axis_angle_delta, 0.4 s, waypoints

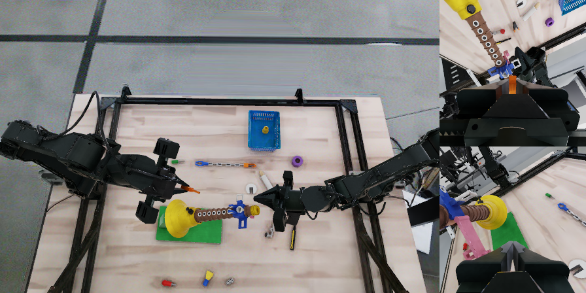R -58 -81 169, 12 92 -36, 85 -29 -44, 0. L -75 115 325, 3 -73 -68, 90 -28 34, 9. Camera -296 25 1045, 42 0 -91, 1 -100 0

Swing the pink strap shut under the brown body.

right position: 0.0 0.7 -0.2; rotation: 0.05 -0.38 0.92 0.3
left position: -1.2 0.3 2.2; rotation: -0.68 0.61 0.40 6.1; gripper: 0.0
